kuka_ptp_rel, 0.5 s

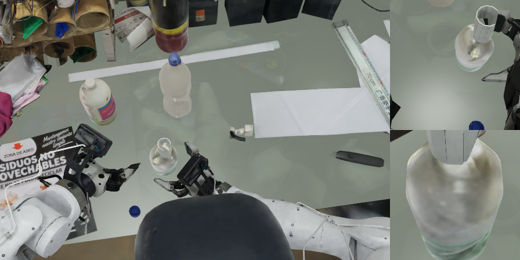R joints -42 -56 0 -83 -34 14 -26, 471 18 63, 71 70 -6, 70 -71 0, 115. L joints 31 -19 -22 -128 17 14 -23, 438 125 240, 66 -57 -49, -66 -75 0, 86. Camera 60 10 1230, 38 -6 -92, -14 -99 0

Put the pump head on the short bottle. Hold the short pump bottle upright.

R: PTP_REL {A1 1.98, A2 11.53, A3 -1.73, A4 -12.85, A5 -1.92, A6 1.26, A7 6.36}
R: GRIP(115.9)
L: PTP_REL {A1 9.64, A2 -1.99, A3 5.81, A4 10.14, A5 10.64, A6 -9.46, A7 23.75}
L: GRIP(108.5)
